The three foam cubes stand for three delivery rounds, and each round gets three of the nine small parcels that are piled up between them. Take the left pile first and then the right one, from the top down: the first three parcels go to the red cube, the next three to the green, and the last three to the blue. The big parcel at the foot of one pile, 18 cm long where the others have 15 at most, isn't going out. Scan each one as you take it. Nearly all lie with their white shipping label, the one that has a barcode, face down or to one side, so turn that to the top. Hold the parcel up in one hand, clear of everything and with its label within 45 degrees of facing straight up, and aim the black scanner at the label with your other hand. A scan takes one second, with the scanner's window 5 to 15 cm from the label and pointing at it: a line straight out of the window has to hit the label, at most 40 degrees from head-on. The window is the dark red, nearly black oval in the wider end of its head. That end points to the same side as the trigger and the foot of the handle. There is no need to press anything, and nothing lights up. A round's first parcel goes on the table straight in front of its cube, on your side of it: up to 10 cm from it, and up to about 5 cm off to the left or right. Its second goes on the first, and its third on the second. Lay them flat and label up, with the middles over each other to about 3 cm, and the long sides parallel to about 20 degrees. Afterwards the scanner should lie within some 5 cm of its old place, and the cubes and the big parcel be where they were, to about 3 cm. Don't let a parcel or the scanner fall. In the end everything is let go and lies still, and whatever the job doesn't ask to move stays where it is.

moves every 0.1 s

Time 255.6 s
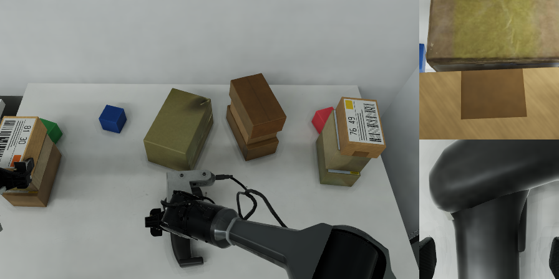C556 R488685321493596526599505510080 L401659345503560580400502502076

R526476491501499487500 L487511499498498506490
R525467490501500488500 L488510498497498506490
R525475492501500488500 L487508498497498506490
R532479503502500488500 L487508498497498506518
R540481515503499487500 L488508498497498505518
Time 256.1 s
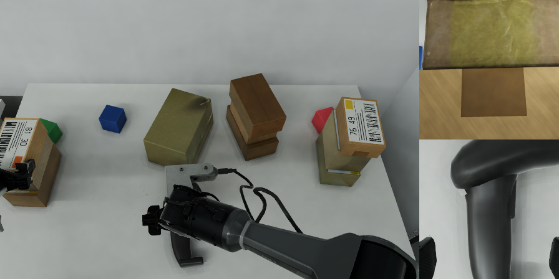C556 R489673317492596527599505511080 L401661345502560580400502502078

R541484519504500487500 L488508498497498505515
R545484524504500487514 L488508496496498505500
R547485527504500487514 L488508496496498506500
R550483530505499487508 L490506496497499505500
R541491521504500487500 L491505496497499504500
